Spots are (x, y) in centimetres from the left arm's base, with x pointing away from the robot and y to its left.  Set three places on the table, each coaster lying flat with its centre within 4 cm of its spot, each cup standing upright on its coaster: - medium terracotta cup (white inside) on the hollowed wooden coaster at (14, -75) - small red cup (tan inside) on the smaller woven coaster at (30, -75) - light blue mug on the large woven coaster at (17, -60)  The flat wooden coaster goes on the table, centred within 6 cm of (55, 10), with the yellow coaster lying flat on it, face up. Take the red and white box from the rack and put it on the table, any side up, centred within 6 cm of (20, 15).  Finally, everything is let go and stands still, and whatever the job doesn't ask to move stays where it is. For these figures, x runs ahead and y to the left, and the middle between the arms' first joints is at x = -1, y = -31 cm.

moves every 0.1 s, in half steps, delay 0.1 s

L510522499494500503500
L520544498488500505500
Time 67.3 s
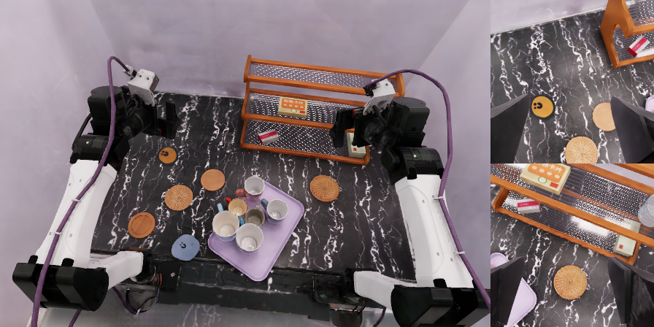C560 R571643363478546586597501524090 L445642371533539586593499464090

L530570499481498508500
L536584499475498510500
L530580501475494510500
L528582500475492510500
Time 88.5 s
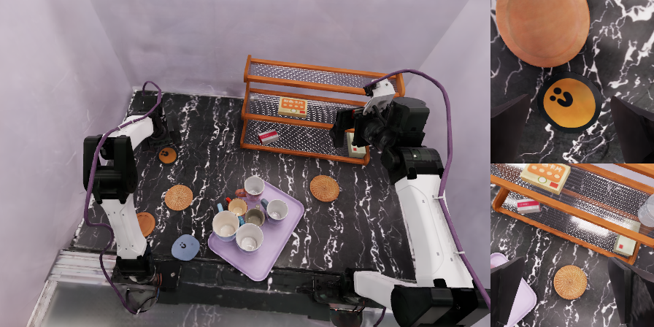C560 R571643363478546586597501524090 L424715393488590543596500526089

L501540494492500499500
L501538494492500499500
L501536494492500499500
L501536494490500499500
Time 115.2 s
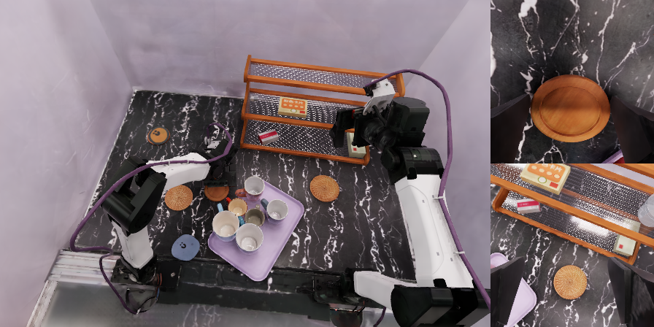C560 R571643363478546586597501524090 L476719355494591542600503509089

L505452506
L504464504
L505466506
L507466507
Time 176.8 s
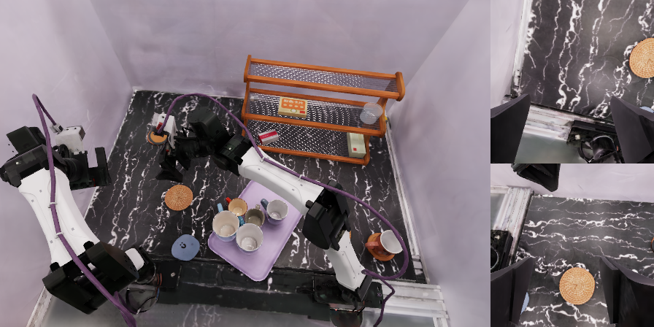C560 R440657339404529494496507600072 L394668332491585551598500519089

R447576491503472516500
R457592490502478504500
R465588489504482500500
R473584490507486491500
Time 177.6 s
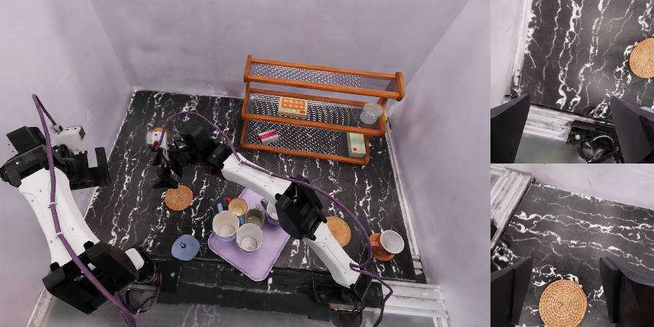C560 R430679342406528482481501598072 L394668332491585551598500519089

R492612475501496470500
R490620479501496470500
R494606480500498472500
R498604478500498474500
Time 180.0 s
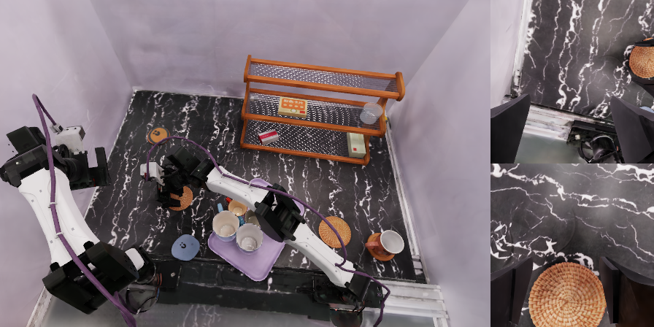C560 R429712338418554481479503598072 L394668332491585551598500519089

R505504508
R503496508
R503496506
R503496506
R503496506
R503496506
R500496502
R500494500
R498494500
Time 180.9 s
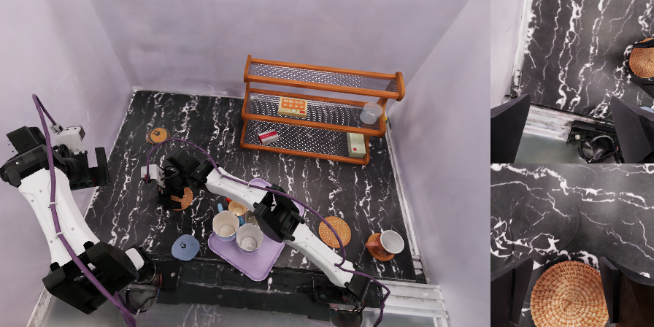C560 R429714337419556481479504598072 L394668332491585551598500519089

R498492502
R496486502
R496486502
R497492508
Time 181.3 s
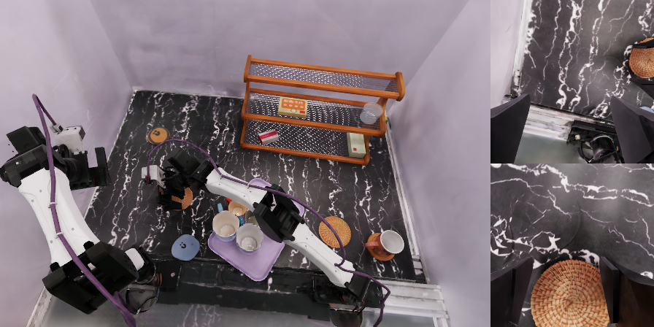C560 R429715337419556480479504598072 L394668332491585551598500519089

R499500516
R499506516
R499510514
R501520510
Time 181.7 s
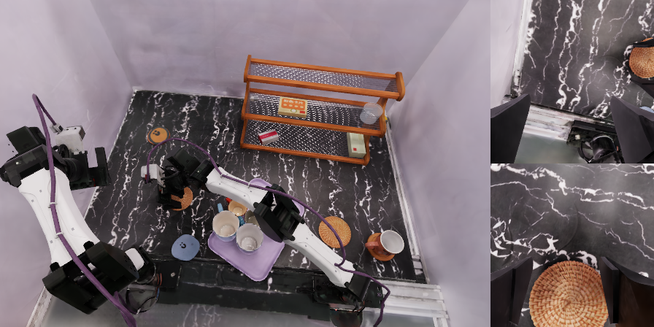C560 R429713338419555481480503598072 L394668332491585551598500519089

R501526506
R500536504
R502544504
R504544502
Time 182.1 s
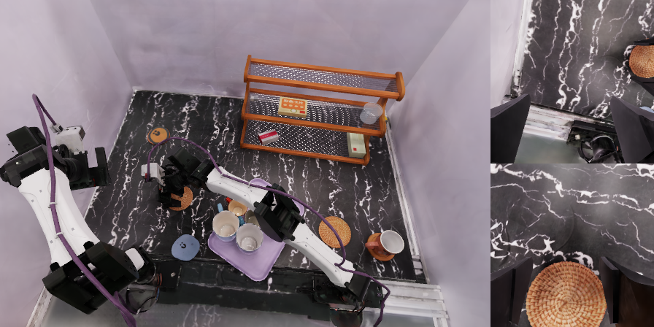C560 R428713339418554482480502598072 L394668332491585551598500519089

R506544501
R521540506497498494500
R533536511499498494500
R545534514501498494500
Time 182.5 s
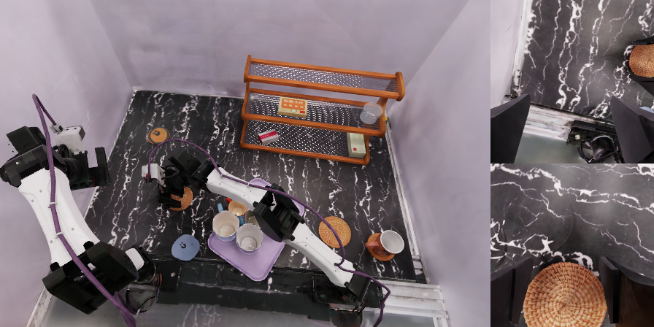C560 R429716339418554482480503598072 L394668332491585551598500519089

R552516520504496496500
R562504525503498494500
R571504530503498492500
R581504533503496488500
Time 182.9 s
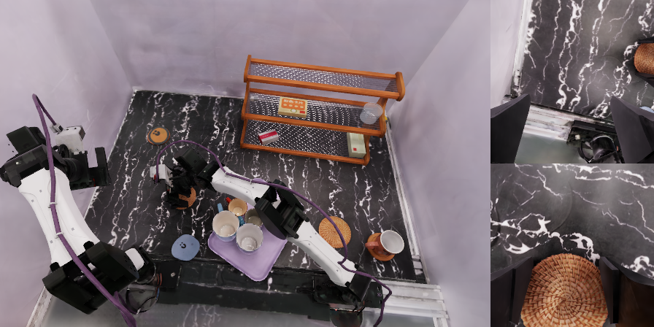C560 R435718341419555482479502598072 L394668332491585551598500519089

R589506534505494484500
R595506534504494480500
R603508531504492478500
R605508531504494480500
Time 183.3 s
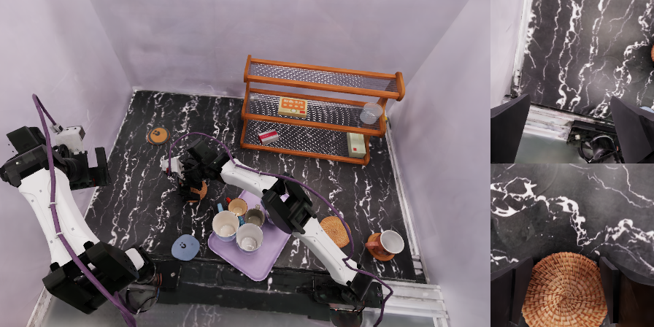C560 R445718348421559483479501598072 L394668332491585551598500519089

R607508533502494482500
R607508535500498482500
R606510537500498482500
R601510535500502480500
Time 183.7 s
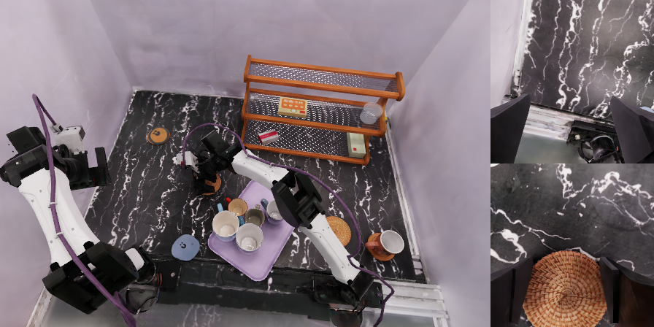C560 R457718355424563484480500598072 L394668332491585551598500519089

R599510534500504476500
R595510530500508476500
R595510530500510476500
R593510530498514476500
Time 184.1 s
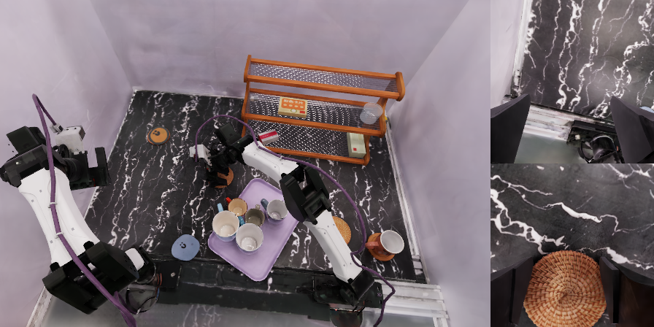C560 R468718362427568488483499599072 L394668332491585551598500519089

R591510530498516476500
R585510527496516478500
R580510523496516478500
R574508520496514478500
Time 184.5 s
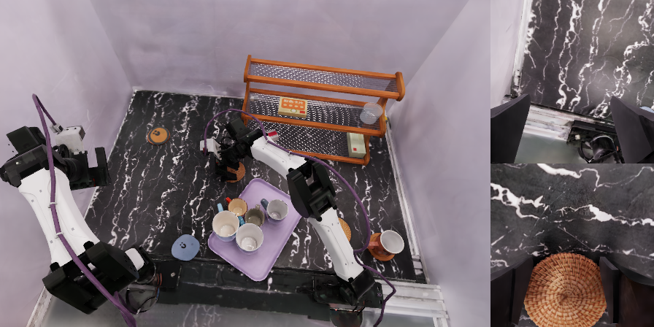C560 R478719368431572494491500600072 L394668332491585551598500519089

R572506516496516478500
R571506514496516476500
R573506514496518476500
R575506512496518476500
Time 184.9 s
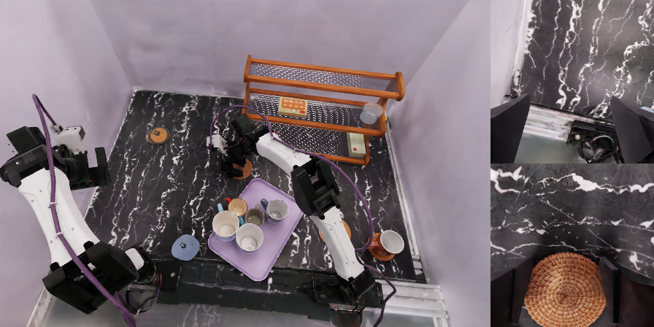C560 R485719372435576499498500600072 L394668332491585551598500519089

R575506512494520476500
R575504506494520478500
R575504504492520479500
R578504499492520479500
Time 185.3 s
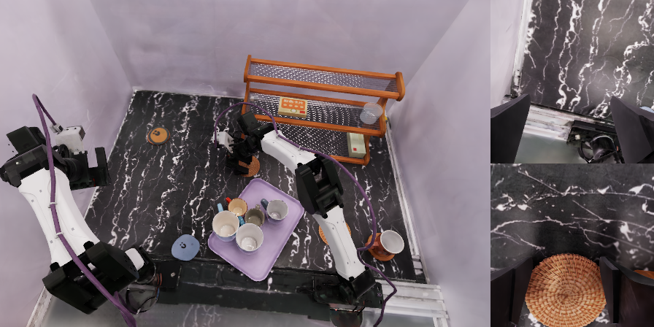C560 R493720376441581505507499600072 L394668332491585551598500519089

R578504499492522479500
R582504493492522479500
R582504491492522479500
R587504486492522481500
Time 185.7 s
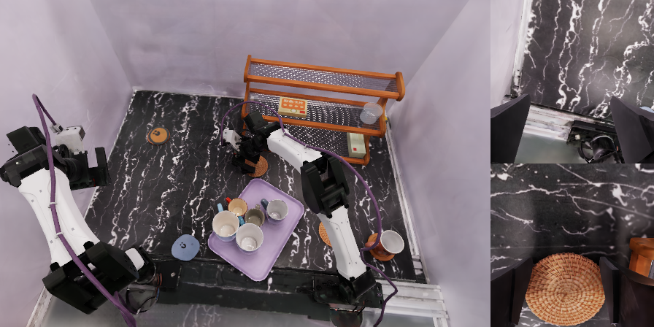C560 R502720377447585509516499599072 L394668332491585551598500519089

R593504486493522485500
R603504479493522489500
R606504477493524491500
R608504475493522493500
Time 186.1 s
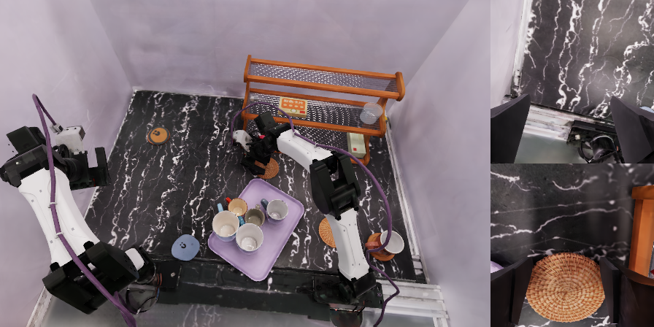C560 R514720375452587513526500597072 L394668332491585551598500519089

R606504473495518494500
R604504471495514494500
R602506467496512496500
R602506467496508496500
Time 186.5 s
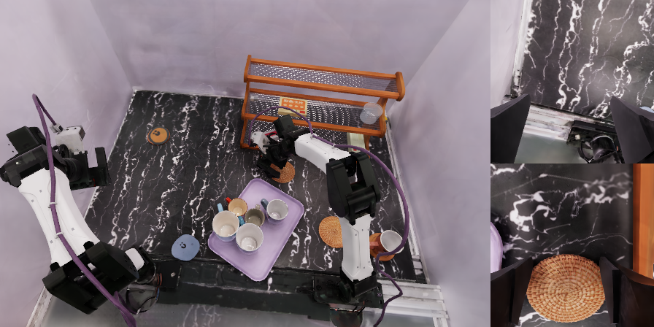C560 R529720372454587517535500594072 L394668332491585551598500519089

R599506465496506496500
R599506461
R597506460496500496500
R594506454
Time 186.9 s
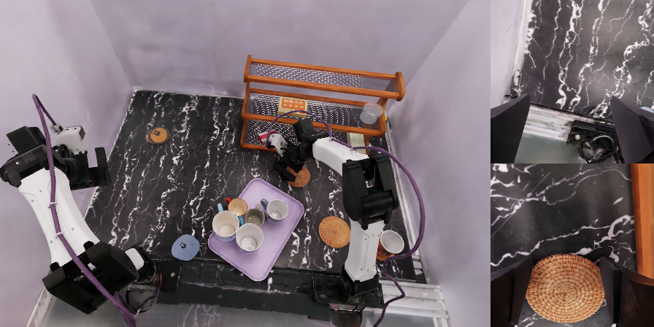C560 R541720370455587519540500592072 L394668332491585551598500519089

R594506452496498496500
R592506450
R590506448496496498500
R588506448494496499500
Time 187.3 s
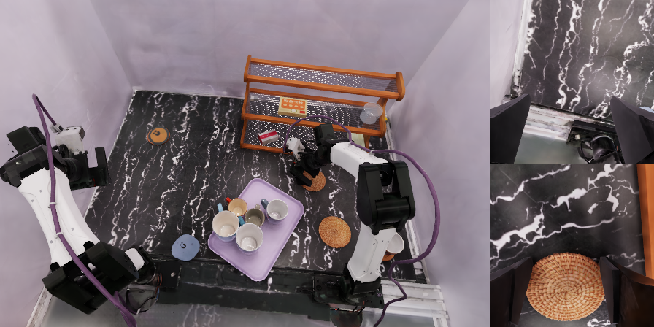C560 R556720366457588522543499590072 L394668332491585551598500519089

R588508444494494499500
R585508442494494499500
R585508438492492499500
R585508434492492499500
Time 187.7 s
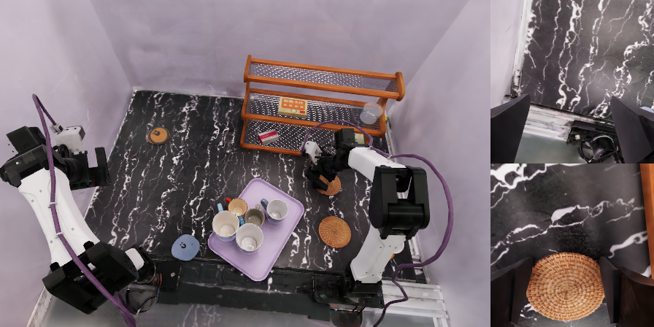C560 R570720362457587524546498589072 L394668332491585551598500519089

R583510435490492501500
R580510431490490501500
R578510431490490501500
R576510429490490501500
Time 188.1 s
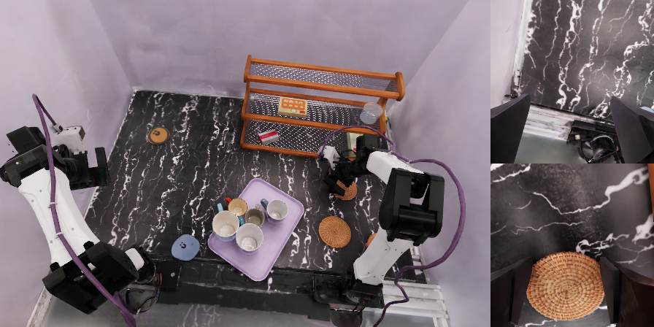C560 R584720357458587526548497588072 L394668332491585551598500519089

R576510427488490501500
R574510427488488501500
R570510430488488501500
R541510442488488501500
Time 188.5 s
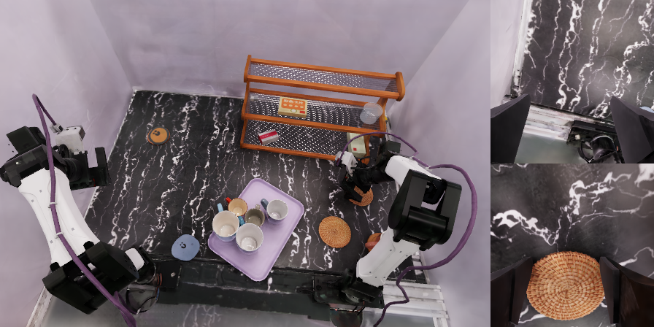C560 R597720352459587527548496587072 L394668332491585551598500519089

R536510449488488501500
R530510455488488503500
R527510460488490503500
R517510464488492503500
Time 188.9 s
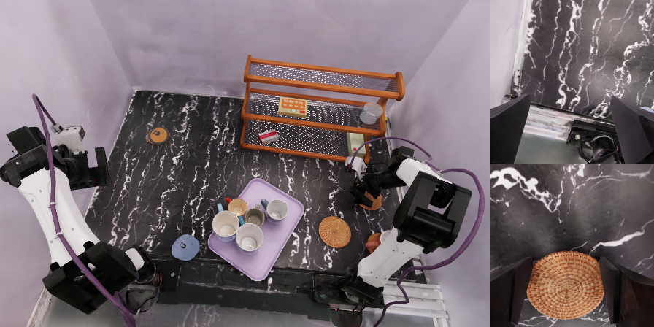C560 R605720347459587526547496588072 L394668332491585551598500519089

R502510474488492503500
R490478481488492505500
R486446481488494505500
R486448483488494505500
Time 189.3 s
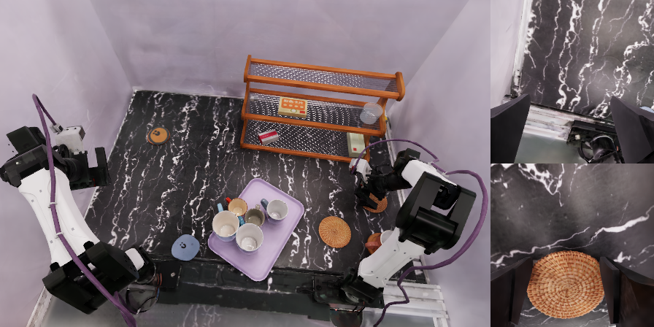C560 R607719346459588525546496589072 L394668332491585551598500519089

R486458483492494505500
R486476479492494505500
R486486479492494505500
R488488483492494505500
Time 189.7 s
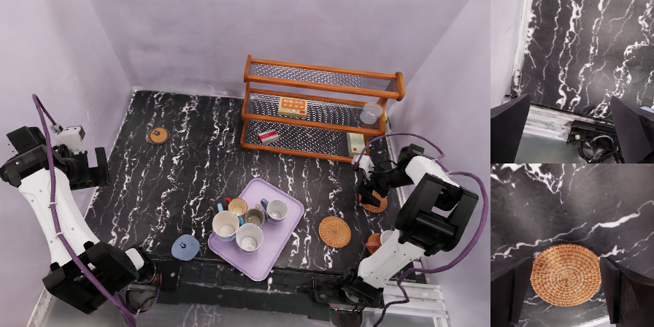C560 R607715346459588524546498589072 L394668332491585551598500519089

R489488485494494503500
R491488489494496503500
R493490493
R495492494
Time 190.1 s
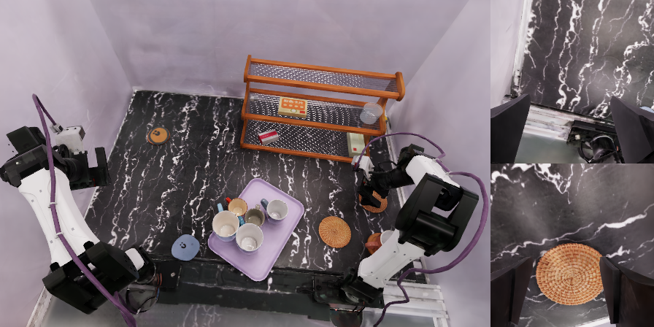C560 R606714344457588521545500589072 L394668332491585551598500519089

R496496498
hold
hold
hold
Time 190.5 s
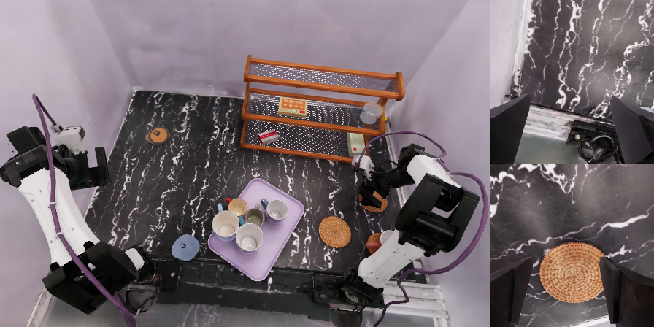C560 R605713344457588520544501590072 L394668332491585551598500519089

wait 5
R482492496
R461482487502502500500
R436472479500504500500
R419468469498508502500
R425474468496512502500
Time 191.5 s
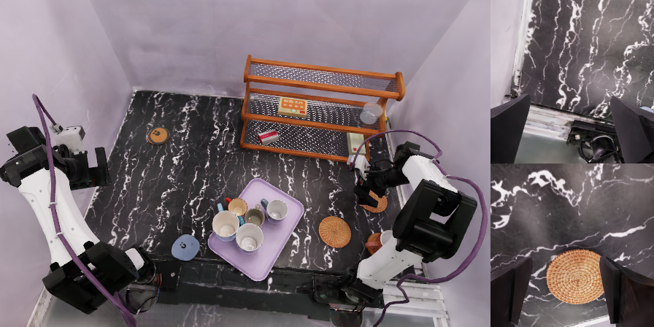C560 R600709343458588521542498591072 L394668332491585551598500519089

R425480466494514505460
R425484466492516505460
R421482465490516505468
R441490473492514503500
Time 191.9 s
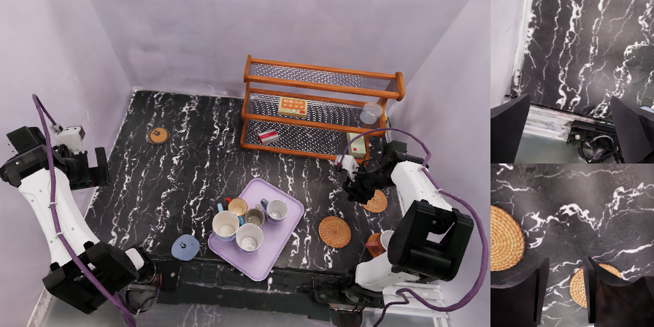C560 R587703339458588522544498590033 L394668332491585551598500519089

R441490473492516503500
R441492471490516503500
R425490466490516503500
R441492473492514503500
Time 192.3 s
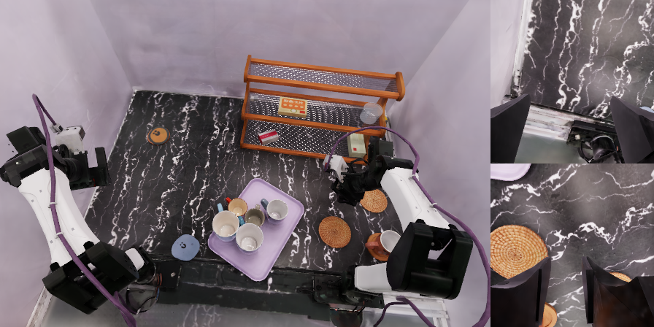C560 R576698335458588523546499589031 L394668332491585551598500519089

R443494473492516503500
R443496473492518501500
R427494470490518501500
R442496477492516501500
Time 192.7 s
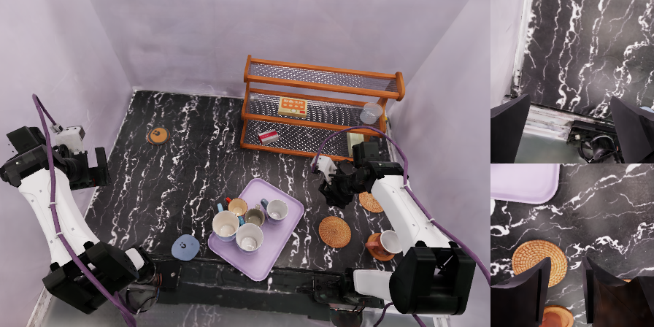C560 R564694330458588523547499588031 L394668332491585551598500519089

R444494481494518501500
R444496483494520501500
R428492478494520501500
R442496485496518500500
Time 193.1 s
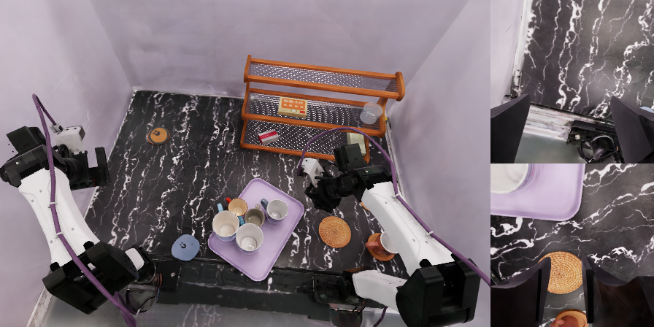C560 R555691327459588523549500587031 L394668332491585551598500519089

R445494489496520500500
R441492493498522500500
R425486488500520500500
R438484499502518502500
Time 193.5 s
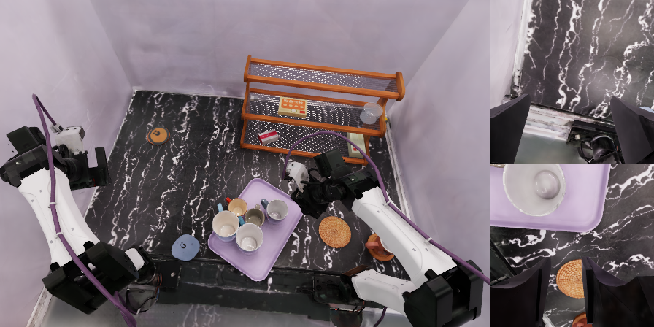C560 R545690321461590521551502586031 L394668332491585551598500519089

R436478506504520504500
R432478508504522504500
R416480499504518502500
R428488504504516502500
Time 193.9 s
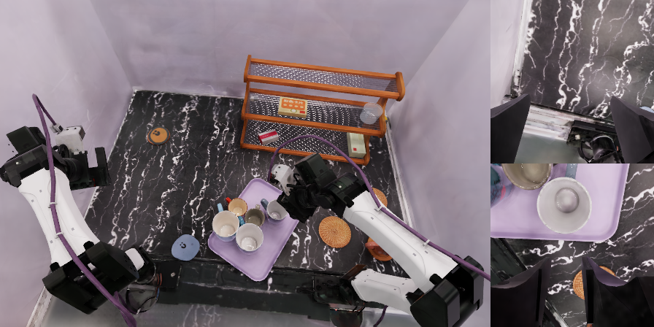C560 R535687317461589522553502585031 L394668332491585551598500519089

R430492506502520502500
R428494506502522500500
R410490500502520502500
R426492504502516502500
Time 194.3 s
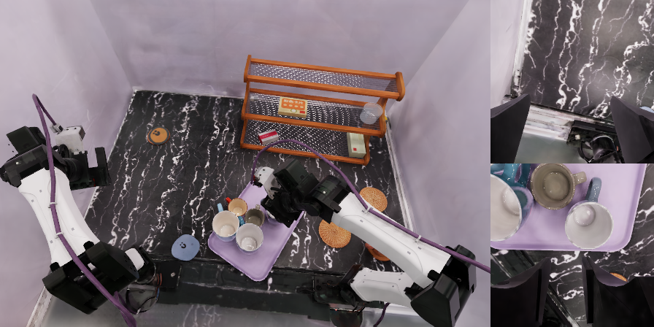C560 R524685314462590523555502583031 L394668332491585551598500519089

R428496504502518502500
R426496504504520502500
R407496498504518502500
R424500499502516502500
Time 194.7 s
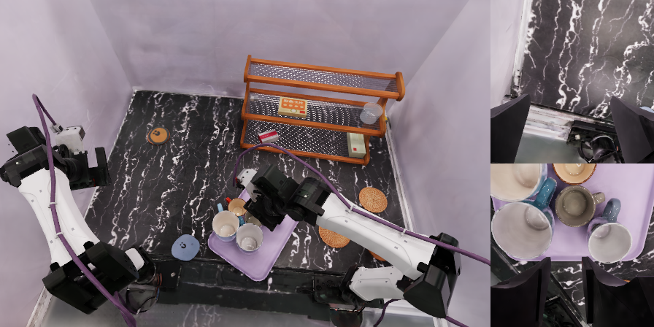C560 R513683311463590524557502582031 L394668332491585551598500519089

R426504502502518502500
R424504503502520502500
R409502496504518500500
R425506496502516500500
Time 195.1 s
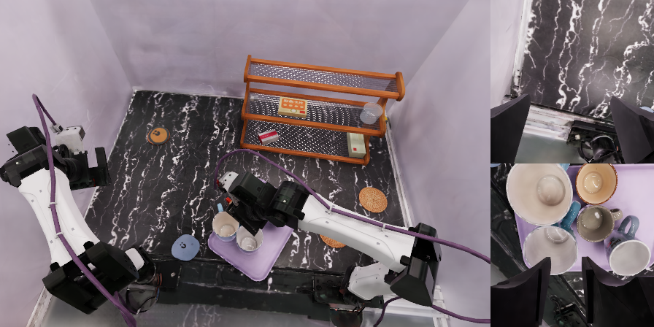C560 R502682308463589525559502580031 L394668332491585551598500519089

R436512498502518498500
R448516502502518498500
R444514503502518498500
R448516500502514498500
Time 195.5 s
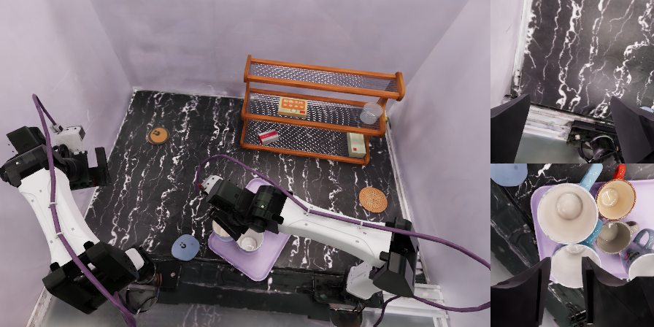C560 R492681305463589526562502579031 L394668332491585551598500519089

R458516504502514498500
R468518507504512498500
R473520510504512498500
R475524510504510498500
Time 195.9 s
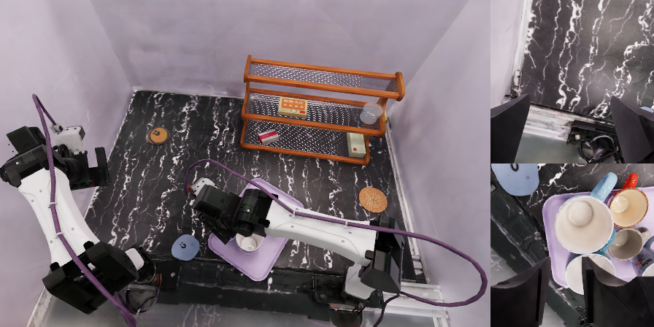C560 R486682303464589527564502577031 L394668332491585551598500519089

R475524510504508500500
R475524510504508500500
R471522511504508502500
R471522513504508502500
